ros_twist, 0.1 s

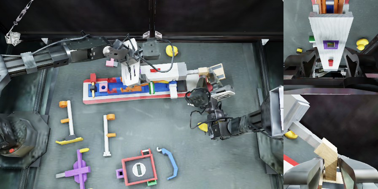R 240 -194 91, 99 11 1, 8 -74 67, 19. L 217 18 124, 5 -52 -85, 99 11 0, 51. Camera -127 -7 849, 35 5 -94, 3 -100 -4

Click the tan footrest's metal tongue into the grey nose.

right_twist: {linear: {x: -0.009, y: 0.040, z: 0.002}, angular: {x: 0.00, y: 0.00, z: 0.00}}
right_gripper: {position: 0.000}
left_twist: {linear: {x: 0.000, y: 0.000, z: 0.000}, angular: {x: 0.00, y: 0.00, z: 0.00}}
left_gripper: {position: 0.010}
